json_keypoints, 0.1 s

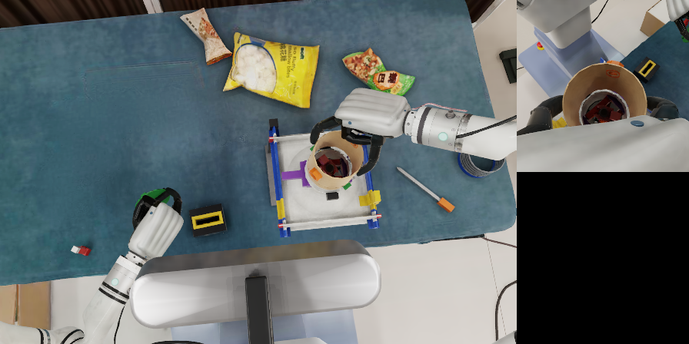R 383 -169 374, -48 43 -76, 68 74 -1, 87, tips -2 80 137, -11 156 146, -18 69 92, -34 75 80, -50 77 69. L 369 200 198, 63 24 -73, 49 -86 13, 73, tips 1 84 133, 16 147 147, 21 69 88, 37 74 78, 53 78 69. Camera 199 -6 1119, 22 -3 -97, -11 -99 0
{"right": {"points": [440.2, -220.5, 466.1, 346.5, -208.0, 374.8, 419.1, -129.0, 374.1], "thumb": [-1.8, 79.7, 136.9], "index": [-10.7, 156.4, 146.2], "middle": [-17.9, 69.4, 92.4], "ring": [-34.4, 74.8, 80.5], "little": [-50.5, 76.9, 68.9]}, "left": {"points": [293.2, 170.6, 285.9, 391.9, 159.9, 204.1, 346.9, 239.8, 191.8], "thumb": [1.3, 83.8, 132.5], "index": [15.7, 146.9, 146.9], "middle": [20.5, 68.8, 87.7], "ring": [37.1, 73.9, 77.9], "little": [53.2, 77.6, 69.1]}}

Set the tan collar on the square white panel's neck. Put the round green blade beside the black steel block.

{"right": {"points": [440.2, -220.5, 466.2, 362.2, -191.0, 374.7, 403.5, -146.1, 374.3], "thumb": [-1.8, 79.5, 137.0], "index": [-10.7, 156.2, 146.2]}, "left": {"points": [277.2, 142.9, 266.6, 370.0, 146.8, 187.2, 353.6, 189.7, 183.5], "thumb": [1.4, 83.6, 132.7], "index": [15.7, 146.7, 147.0], "middle": [20.5, 68.8, 87.6]}}
